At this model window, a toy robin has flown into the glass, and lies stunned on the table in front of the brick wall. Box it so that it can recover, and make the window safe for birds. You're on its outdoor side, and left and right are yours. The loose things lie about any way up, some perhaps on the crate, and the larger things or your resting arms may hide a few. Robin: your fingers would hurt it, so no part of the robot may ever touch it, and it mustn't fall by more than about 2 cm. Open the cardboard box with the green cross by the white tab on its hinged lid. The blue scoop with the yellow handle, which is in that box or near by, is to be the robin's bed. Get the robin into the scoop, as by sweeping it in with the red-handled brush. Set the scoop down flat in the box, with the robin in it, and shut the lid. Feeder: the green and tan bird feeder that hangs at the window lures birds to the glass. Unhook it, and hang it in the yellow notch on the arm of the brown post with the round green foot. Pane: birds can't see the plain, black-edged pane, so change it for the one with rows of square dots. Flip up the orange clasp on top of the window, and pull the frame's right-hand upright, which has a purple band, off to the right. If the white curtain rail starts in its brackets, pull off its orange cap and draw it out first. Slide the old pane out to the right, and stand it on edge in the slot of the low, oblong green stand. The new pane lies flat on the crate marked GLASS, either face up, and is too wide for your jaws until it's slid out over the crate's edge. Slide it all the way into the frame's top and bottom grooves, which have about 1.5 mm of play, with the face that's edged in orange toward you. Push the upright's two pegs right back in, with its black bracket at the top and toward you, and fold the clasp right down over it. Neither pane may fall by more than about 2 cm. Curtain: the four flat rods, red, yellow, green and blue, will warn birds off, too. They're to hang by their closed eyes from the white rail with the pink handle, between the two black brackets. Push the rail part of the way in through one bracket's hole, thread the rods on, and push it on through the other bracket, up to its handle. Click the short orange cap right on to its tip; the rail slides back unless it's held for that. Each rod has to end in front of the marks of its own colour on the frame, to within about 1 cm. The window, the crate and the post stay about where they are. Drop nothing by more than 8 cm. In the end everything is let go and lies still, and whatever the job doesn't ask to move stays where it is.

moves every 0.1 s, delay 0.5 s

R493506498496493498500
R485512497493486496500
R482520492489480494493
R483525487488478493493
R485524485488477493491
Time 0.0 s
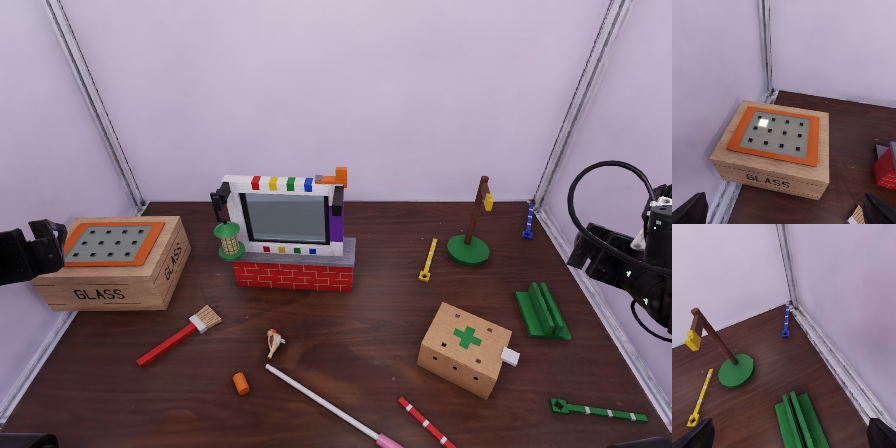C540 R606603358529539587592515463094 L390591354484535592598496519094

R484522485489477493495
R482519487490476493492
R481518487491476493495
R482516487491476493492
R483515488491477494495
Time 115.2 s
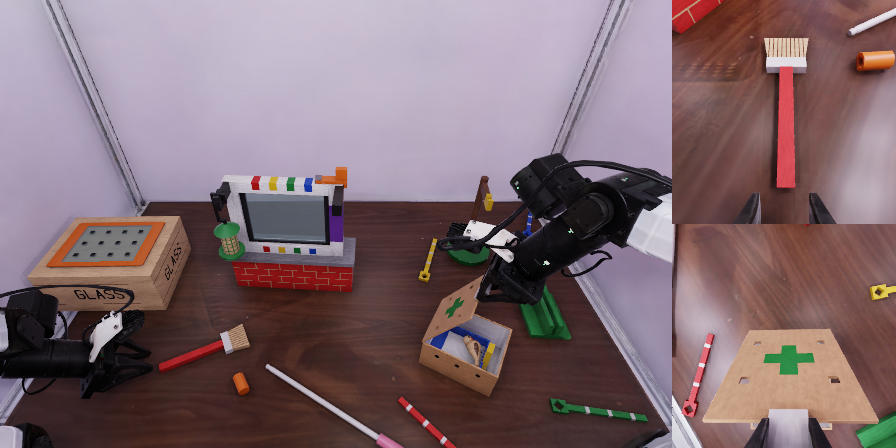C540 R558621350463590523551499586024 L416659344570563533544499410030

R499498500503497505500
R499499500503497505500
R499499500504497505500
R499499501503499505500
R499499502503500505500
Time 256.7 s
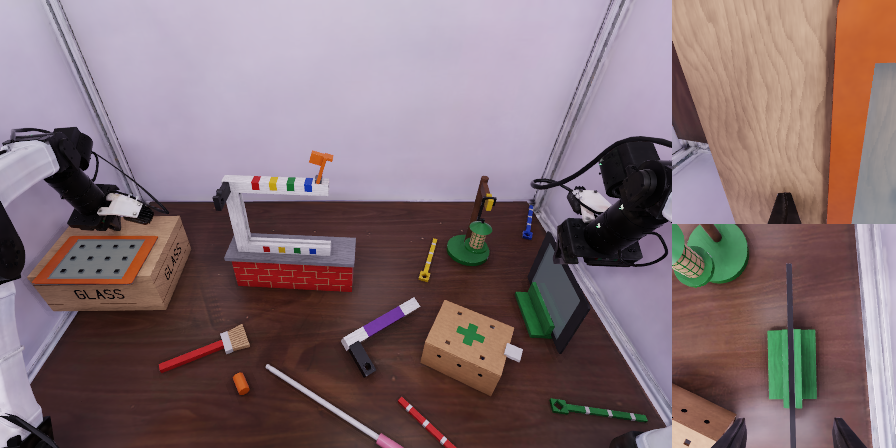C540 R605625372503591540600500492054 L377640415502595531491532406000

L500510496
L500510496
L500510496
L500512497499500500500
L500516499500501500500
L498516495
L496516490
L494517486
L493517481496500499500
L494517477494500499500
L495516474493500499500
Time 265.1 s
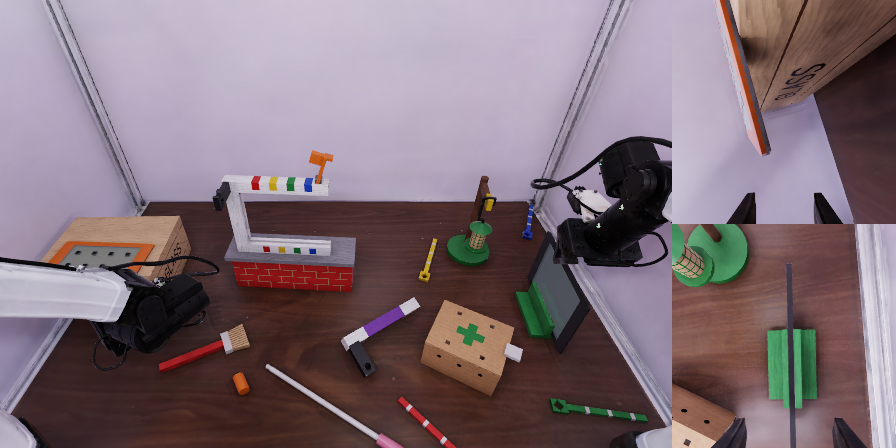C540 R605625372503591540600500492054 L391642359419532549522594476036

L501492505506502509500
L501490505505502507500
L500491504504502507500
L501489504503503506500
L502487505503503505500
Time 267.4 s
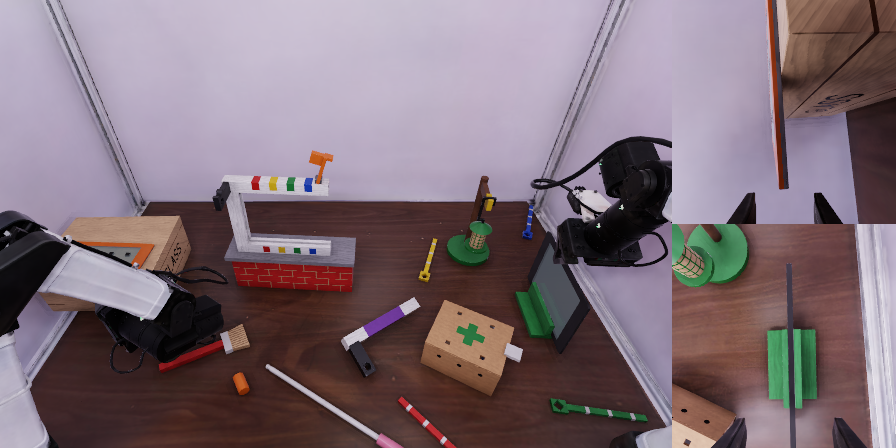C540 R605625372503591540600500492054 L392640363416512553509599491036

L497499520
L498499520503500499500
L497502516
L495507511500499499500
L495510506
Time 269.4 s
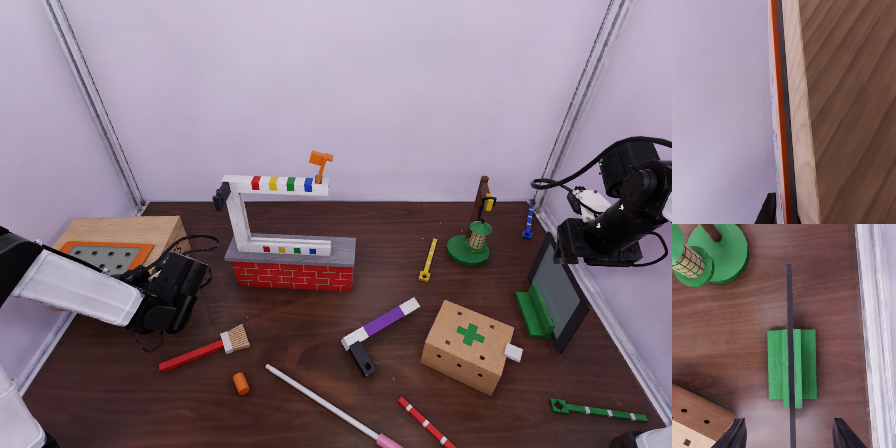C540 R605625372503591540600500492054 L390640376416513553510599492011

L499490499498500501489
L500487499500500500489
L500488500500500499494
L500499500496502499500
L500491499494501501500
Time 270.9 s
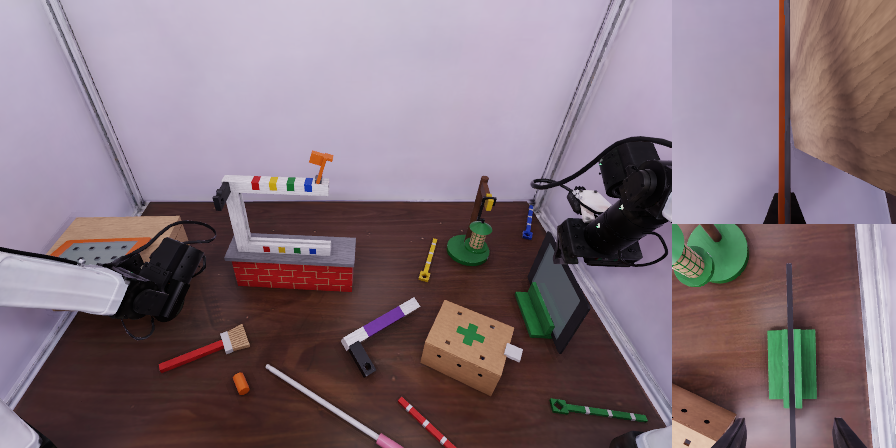C540 R605625372503591540600500492054 L390632376417515553509599486004

L500481501506498500497
L500482500506498500497
L499487499505498501497
L498493498503498502497
L498497498502498502497
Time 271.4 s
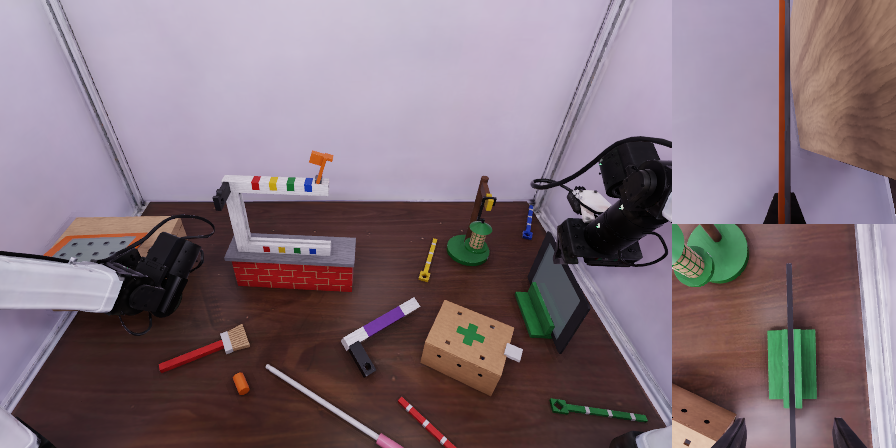C540 R605625372503591540600500492054 L390629376417516554510599486004

L499498498
hold
hold
hold
hold
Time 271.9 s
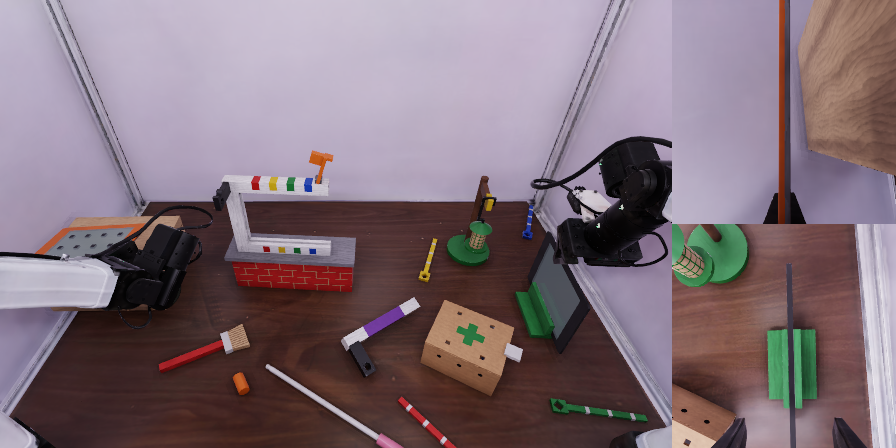C540 R605625372503591540600500492054 L390625376417514554511599491004

hold
hold
L500502500
hold
hold
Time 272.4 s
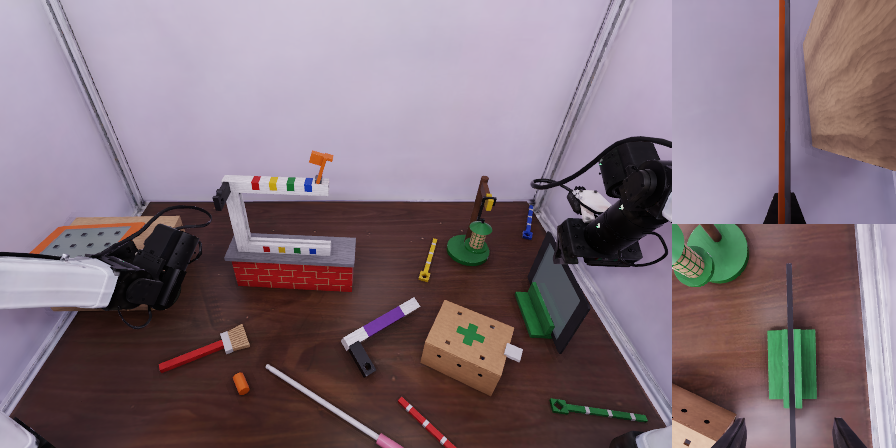C540 R605625372503591540600500492054 L390624376416512553510599493004

L500502500
L500502500
L500502500
L500502500
L500502500
R490497506506494501500 L506507497499503493497
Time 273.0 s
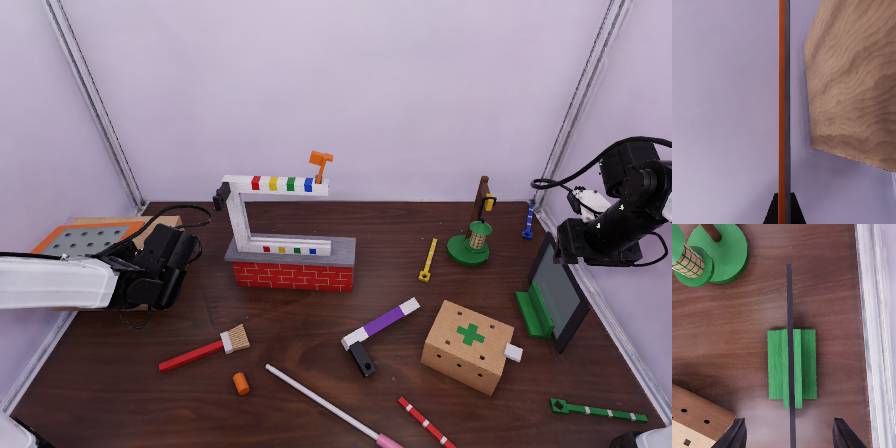C540 R605625372503591540600500492054 L390624376416512553511599494004

R479493512513489503500 L512512495500505486497
R467491510518483504500 L515506493502505479497
R457487507522479505500 L519496494505505474497
R453483505524477505500 L518487490507502471497
R453482504525477505500 L516483485507500470497
R455481505525478505500 L514483479506498470497
R456480504524479505500 L512485474504497471497
R457478504525479505500 L509485469503494471497
R456476504525479506500 L507484465502493472497
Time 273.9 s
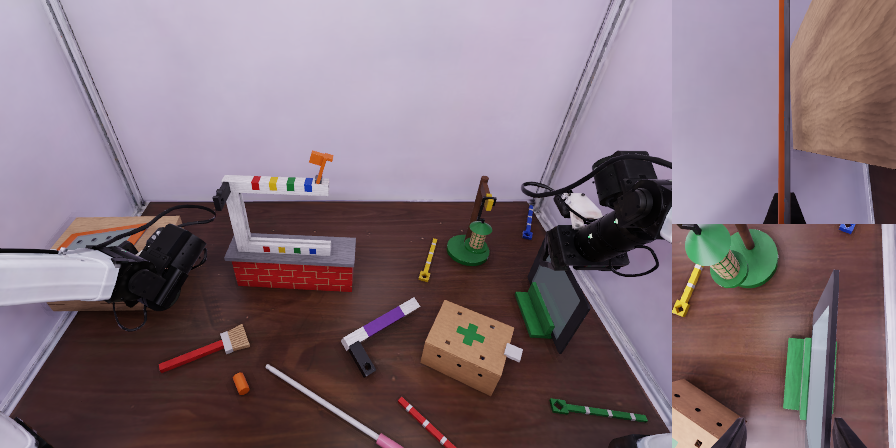C540 R597626372495586551600503505054 L393625375421523556526597497004

R456476502526479506495 L505484461501491472497
R456475502526479506495 L504484457500490472497
R456474500526479506500 L504485457498489472497
R456472500527479506500 L505486457497489471497
R456471498527479506500 L507491461495490471497
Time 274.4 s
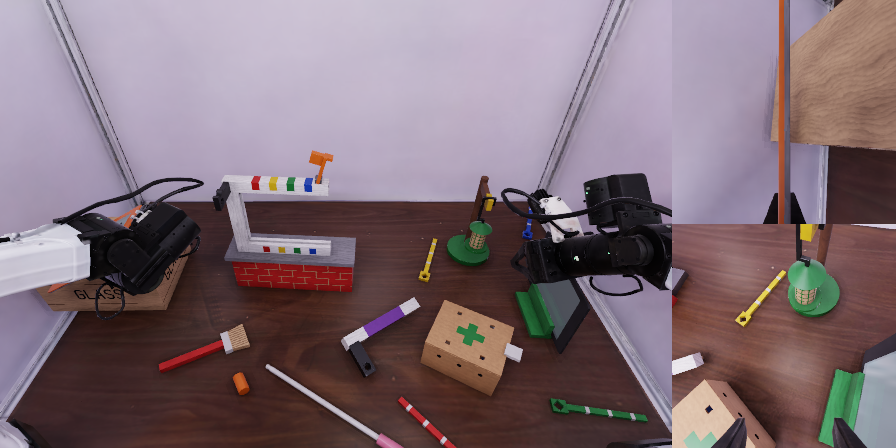C540 R581622370475569568595503531054 L399616369431544558559580510004

R456470497528479506500 L510494464495492470497
R457473497527479506500 L512498469493493470497
R457475496526479506500 L515500474493494469497
R457475494527479506500 L519501479493496469497
R457474493527479506500 L522501482493497468497
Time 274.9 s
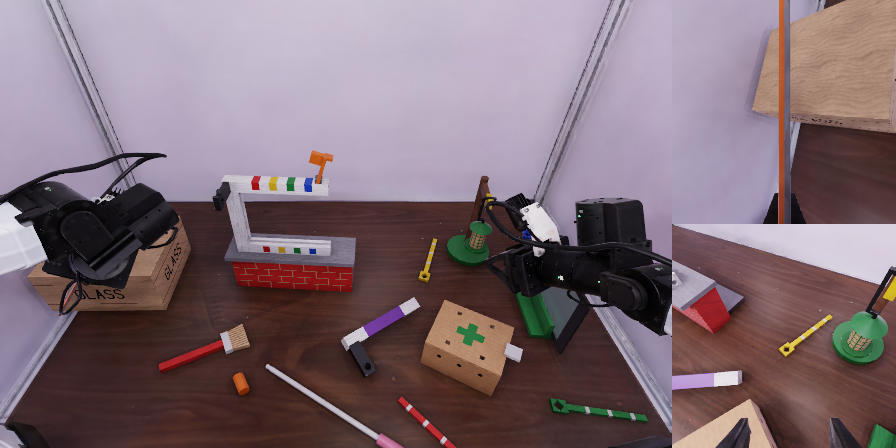C540 R566619369456550574585498552050 L400609357442562553580556522004

R458473491528479506495 L526499486495499467497
R459471489528479507495 L530496489496499466497
R459471488528479507500 L533493491497499465497
R460473486528478507500 L536490493498499465497
R461472485529479507500 L539490497498498464497
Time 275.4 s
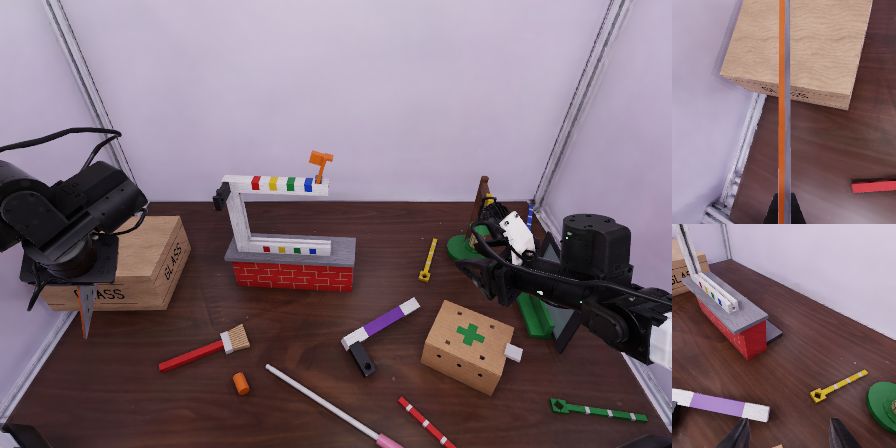C540 R552616367437530571571487569050 L405608351462579548592528527004

R462471484529479507500 L542490500497497464497
R461468484530479508500 L545490504496496464497
R461465485530479508500 L548489507496495465497
R462467485529479508500 L550490510494494465497
R462465485529479508500 L551489511493494465497
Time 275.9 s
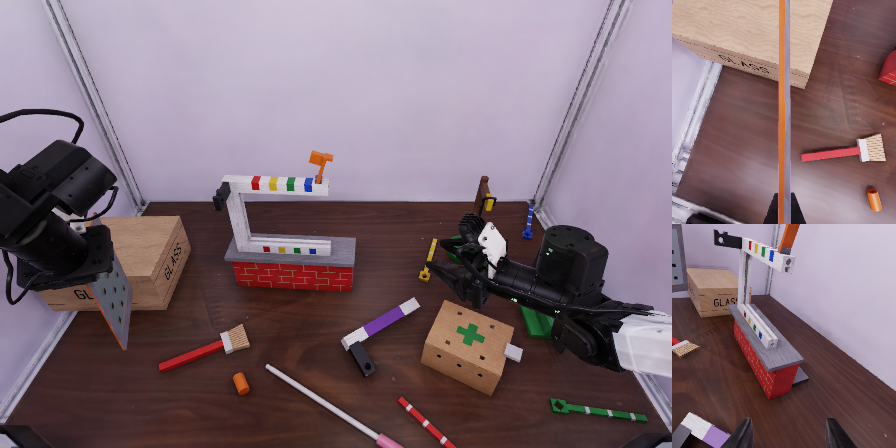C540 R538612365420511560555473579046 L412607348487589544595498532004

R463465485530479509500 L551487510492494465497
R463471484528479508500 L552484510492494464497
R463476485526480508500 L552482509492495464497
R464478486525481507500 L552480510492495464497
R469479492521484507500 L552477510491495464497
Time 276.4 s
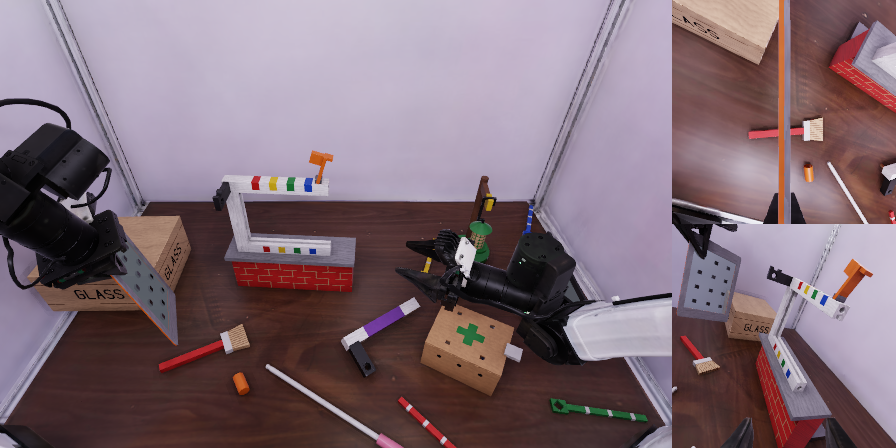C540 R524610362408496540538457582046 L423606350511592538586472543004

R475480497518488506500 L553473512491495464497
R483482502512493505500 L556468512492496463497
R488484504509496504500 L558464511493497462497
R492487502506497503500 L558467509493497462497
R494490501505498503500 L558469507493498462497
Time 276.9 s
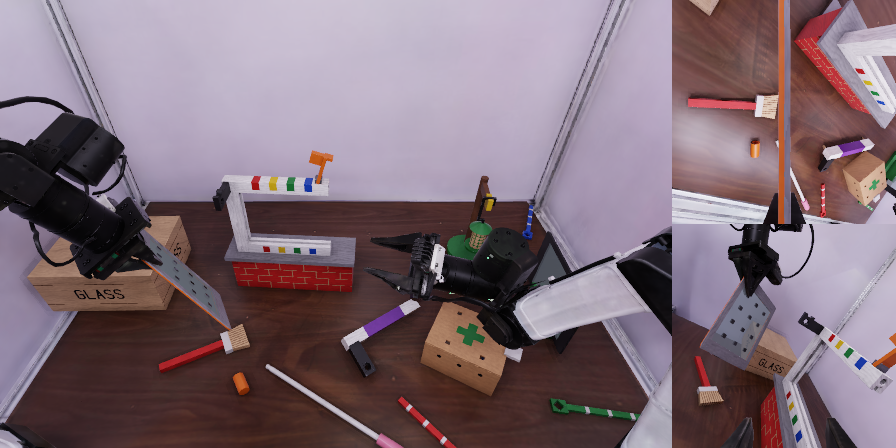C540 R510607359402485515522440577046 L435605354533589532569454556004

R495492500504498502500 L556469504493500465497
R496493500504499502500 L551472499494502468497
R496492499504499502500 L544472497495504472497
R496492500503499502500 L536475495497506477497
R497493499503499502500 L530473493498507479497
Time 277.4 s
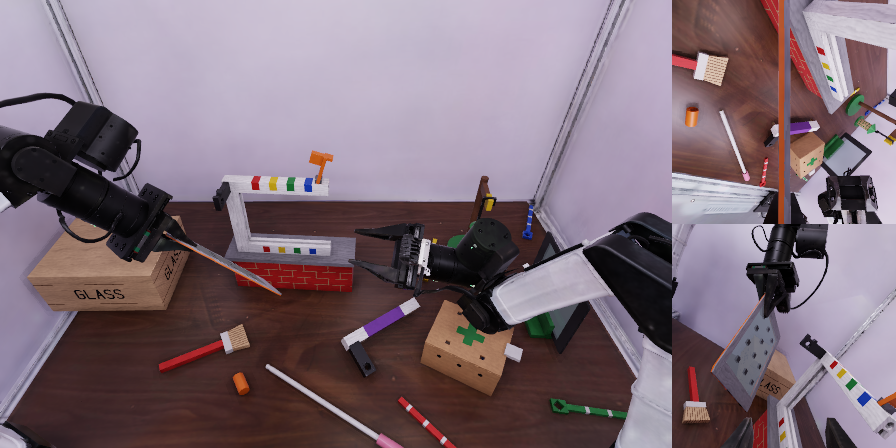C540 R506604361402481509520435574046 L447601359553579531546443568004

R498496499 L527473491499508481497
L525474489499509483497
L524474487500509484497
L522476487501510485497
L519474487502510486497
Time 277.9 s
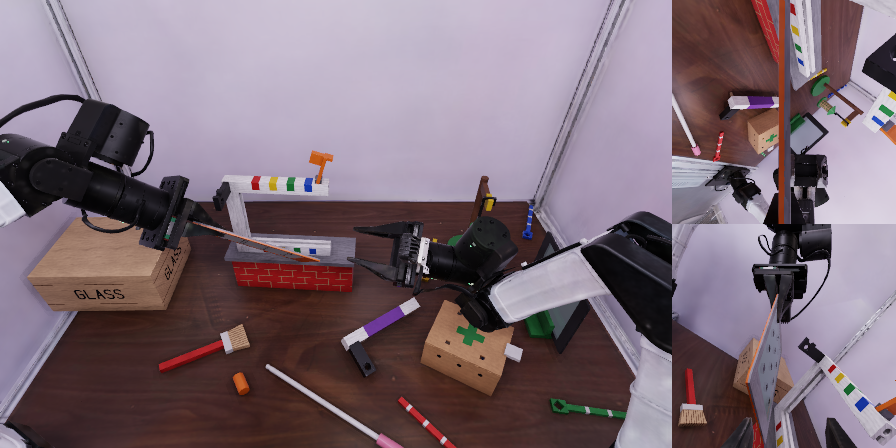C540 R505603361402480508520434572046 L458597362567567532526439574004

L516473486503510487497
L515473485503510488497
L514473485504511489497
L514474485504511489497
L515474486504511489497
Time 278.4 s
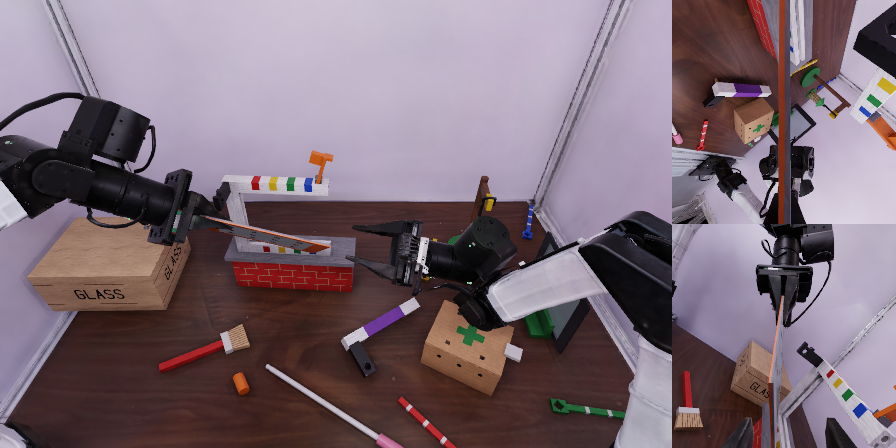C540 R505602361403479507520433572046 L461594362571562532519438576004

L515474485504511489497
L515474485504511489497
L514475486504510489497
L512479488503509491497
L509486492501507493497
L507493494499506496497
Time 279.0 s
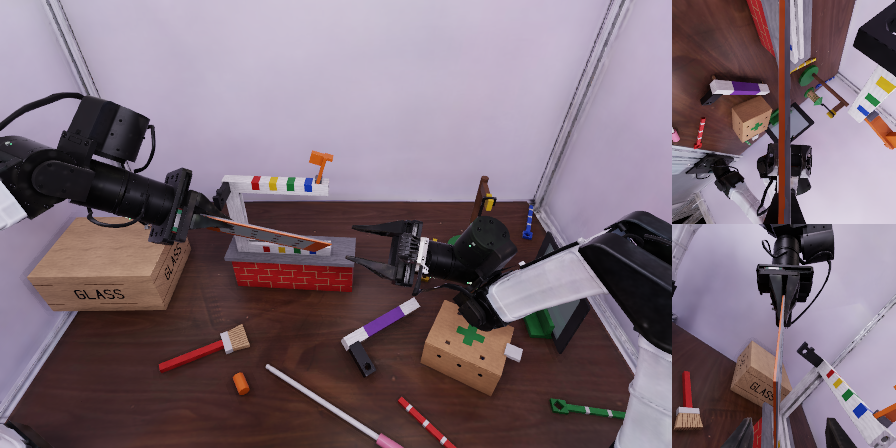C540 R505602361403479507520433572046 L461594362572562532519438577004

L505496496499504498497
L503499498
L501503500
L500506501
L500506502
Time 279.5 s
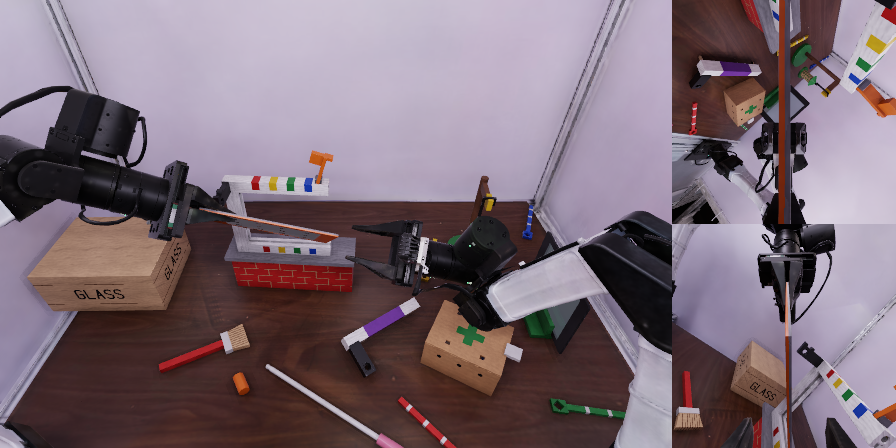C540 R505602361403479507520433572046 L464588359579554529518434573004

L499506502
L499505502
L499503501
L499502500
L498502500
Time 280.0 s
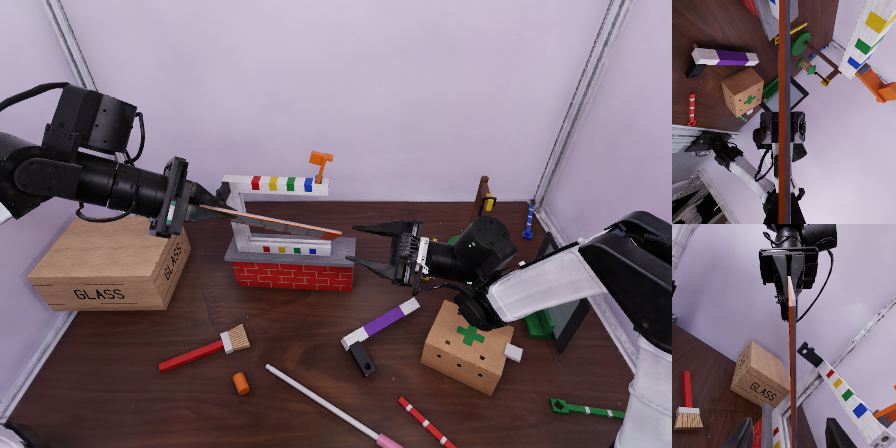C540 R505602361403479507520433572046 L465586358581552527519433572004

L498501500
L498501500
hold
hold
hold
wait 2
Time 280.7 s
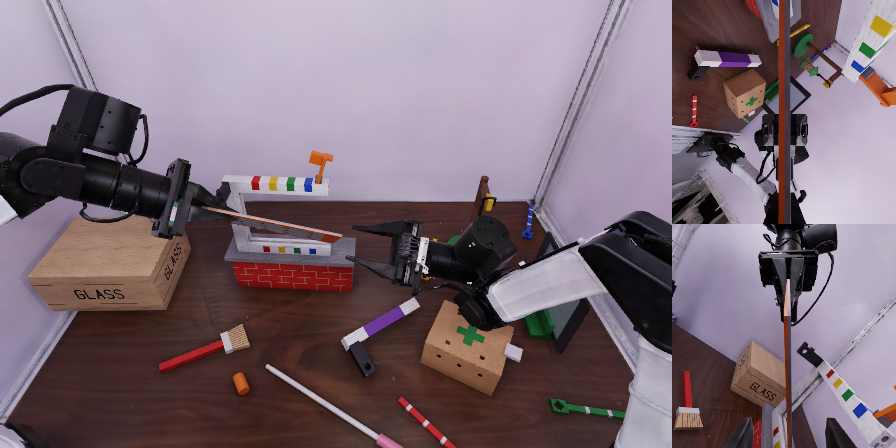C540 R505602361403479507520433572046 L465587358580554527520434573004

R489503506497503498500
R479506513494506497500
R469504512493505497500
R467505512493505497500
R477506511494504498500
R481504509496504498500
R484502508497503499500
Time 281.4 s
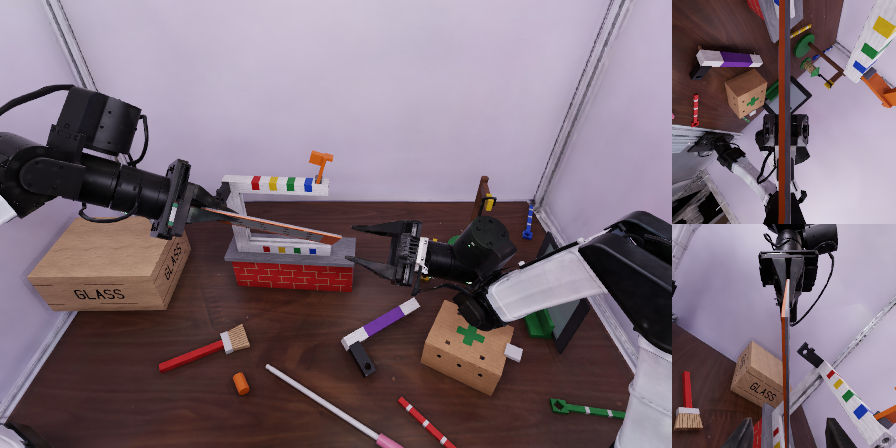C540 R503602361403479507520433572046 L465587358580554526520435573004

R486500506498503499500
R487499504499502500500
R490500504
R491500505499502500500
R490497503500501500500
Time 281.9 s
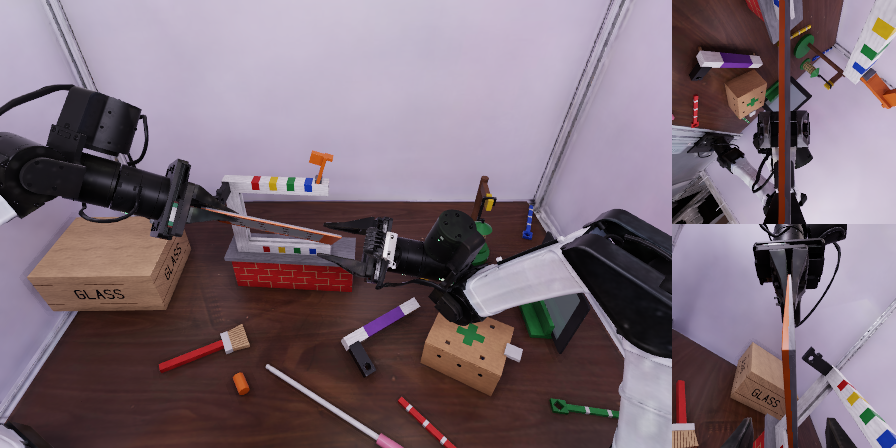C540 R493602362402480509520435574046 L465587358580554527520435573004

R489495501501500501500
R492496501
R495499502
R498502504
R499502505
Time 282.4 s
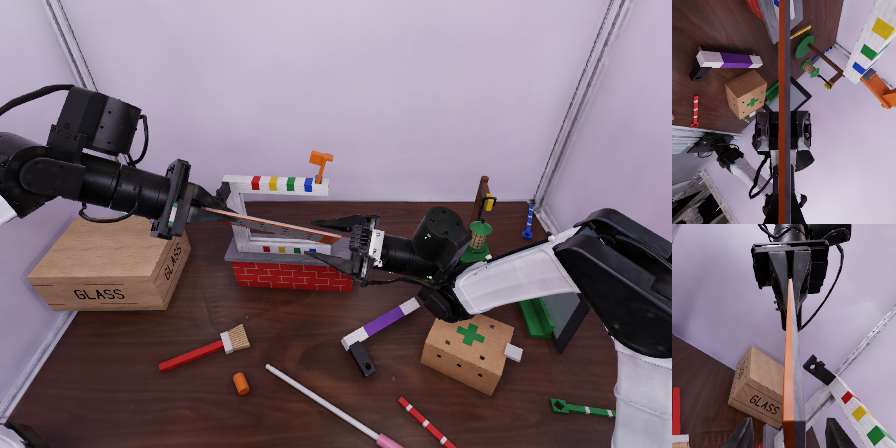C540 R488600362402479508519435573046 L465587358580554527520435573004

R499502505
R499503505
R499502504
R500502503
R500501502500501500460
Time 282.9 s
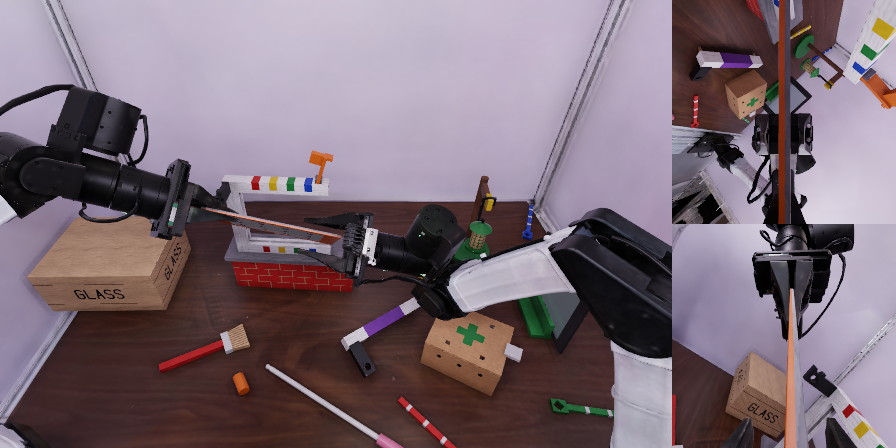C540 R486598361403478506519434572046 L465587358580554527520435573004

R500500501500500500460
R500500501500500500472
hold
hold
hold
hold
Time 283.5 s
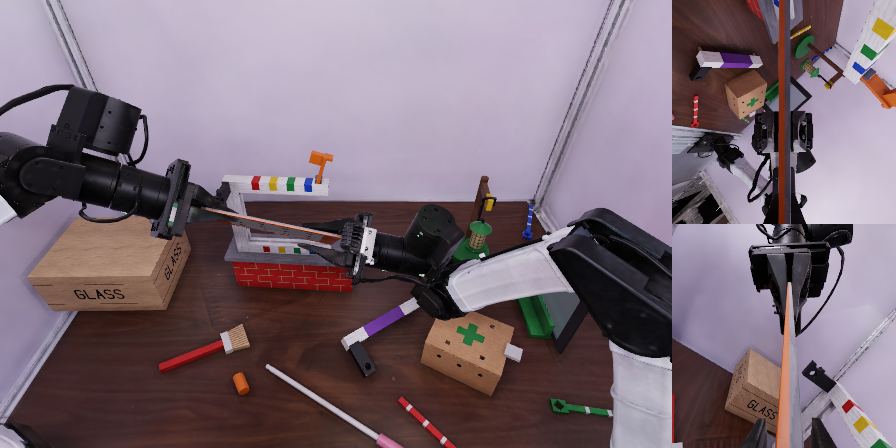C540 R486599362403479508520434573004 L464588358580554527520435573004

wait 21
R511502499495494498497 L501500500500500499531
R521504499490489495497 L501500500500500499531
R532509501485486493497 L500500499500500500524
R542511507483487492497 L498505497
R535507502486490494497 L497507496497500502500
R536502499487491495497 L497508496496500502500
R538495499488492497497 L497508495496500502500
R535490498491493498497 L498508495496500502500
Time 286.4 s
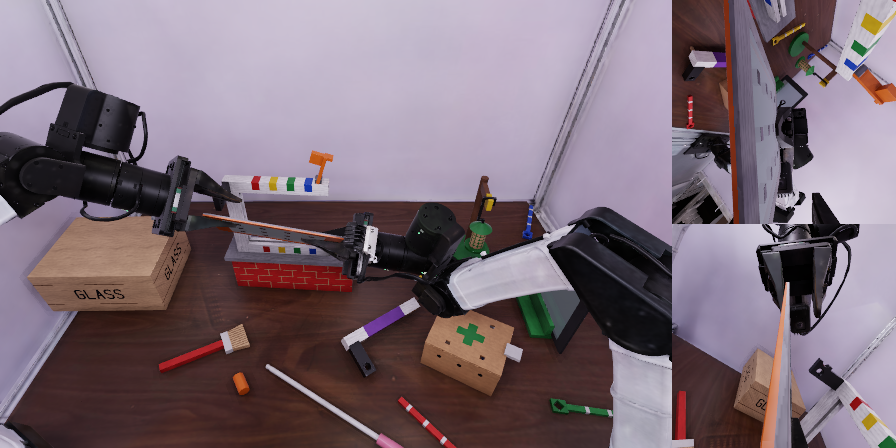C540 R489602363401483503513439578004 L465586360581551528518432571034

R537488501491495498497 L488502486496502503500
R537487501491496498497 L478495478496504503500
R536489499491495498497 L472489473496505503500
R540493503489497497497 L468480478500503502500
R543497506487497496497 L469479483501502501500
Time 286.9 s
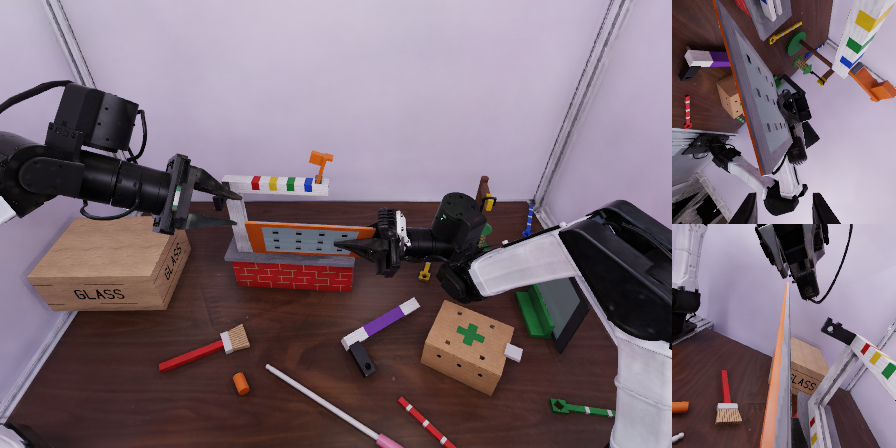C540 R501608368400492497501454589004 L465585359581551528518432571034

R536497503489498497497 L477487488
R533498508489500497497 L482491494500501501500
R531499512489501498497 L487493498501500501500
R526499513490502498497 L490493501
R528503519489504498497 L496500509509499504500
